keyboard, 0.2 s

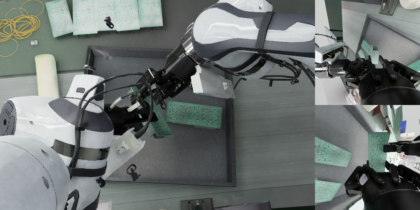R -31 843 412, -66 67 -34, -60 -74 -30, 59. L -24 826 355, 60 74 31, -65 68 -34, 36. Camera 959, 0 90 43, 100 0 0

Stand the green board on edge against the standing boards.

R> x40
